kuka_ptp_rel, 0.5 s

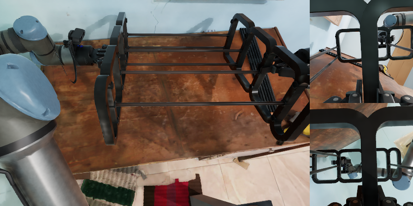R joints -110 -114 -95 -124 159 52, 483 -359 246, -1 98 -18, -89 7 45, 20. L joints -75 -140 -73 -147 20 156, 644 82 142, -9 -100 3, -91 10 40, 20. Camera 207 42 728, 37 -9 -93, -12 -99 5

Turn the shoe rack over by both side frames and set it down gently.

R: PTP_REL {A1 -0.64, A2 -1.18, A3 -2.85, A4 5.28, A5 0.12, A6 -5.82}
R: GRIP(0.0)
L: PTP_REL {A1 -0.49, A2 -1.57, A3 1.00, A4 1.35, A5 -0.60, A6 6.27}
L: GRIP(0.0)
